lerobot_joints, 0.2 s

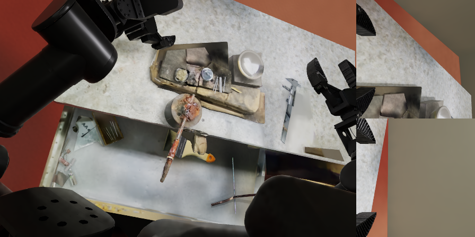R joints 3 -17 -32 -146 -22 68 29, 482 -329 236, 93 26 -27, 26 -96 -2, 105. L joints -23 36 -25 -122 11 55 -35, 518 76 103, 53 -63 -57, -83 -52 -20, 85. Camera 112 236 722, 23 -34 -91, 13 -92 37
{"right_j1.pos": 3.0, "right_j2.pos": -17.0, "right_j3.pos": -32.5, "right_j4.pos": -145.8, "right_j5.pos": -22.1, "right_j6.pos": 68.0, "right_j7.pos": 29.1, "right_grip.pos": 100, "left_j1.pos": -22.5, "left_j2.pos": 36.1, "left_j3.pos": -24.9, "left_j4.pos": -122.0, "left_j5.pos": 11.2, "left_j6.pos": 54.7, "left_j7.pos": -35.2, "left_grip.pos": 81}

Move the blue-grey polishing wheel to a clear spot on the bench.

{"right_j1.pos": 3.0, "right_j2.pos": -17.0, "right_j3.pos": -32.5, "right_j4.pos": -145.8, "right_j5.pos": -22.1, "right_j6.pos": 68.0, "right_j7.pos": 29.1, "right_grip.pos": 100, "left_j1.pos": -34.3, "left_j2.pos": 37.2, "left_j3.pos": -36.3, "left_j4.pos": -118.6, "left_j5.pos": 9.0, "left_j6.pos": 55.4, "left_j7.pos": -44.7, "left_grip.pos": 67}
